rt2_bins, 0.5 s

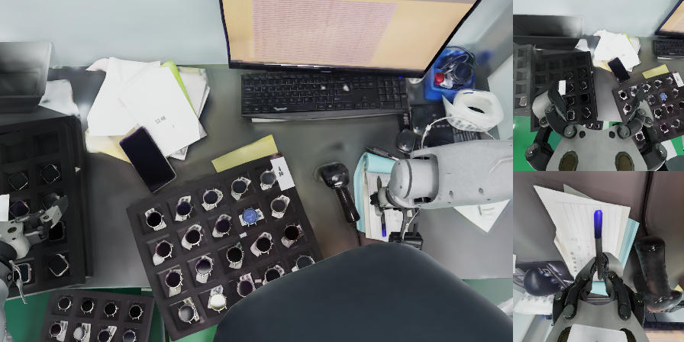R 282 -333 21, 0 0 -100, 34 94 0, 8. L 463 346 323, 79 -22 -57, -26 -96 0, 121. Camera 188 28 1002, 27 -10 -96, -33 -94 0

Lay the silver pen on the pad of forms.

0 128 128 128 129 128 129 211 128 128 128 128 128 128 0
